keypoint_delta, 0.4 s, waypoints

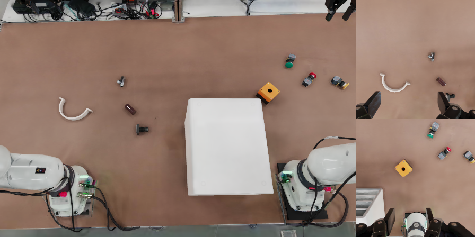R 518 539 563, 2 98 -22, 100 -1 4, 49. L -472 567 633, 6 100 -3, 100 -6 -1, 85. Camera 1038, -2 93 36, 100 2 0

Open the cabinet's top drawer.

R366590466492482450501484448
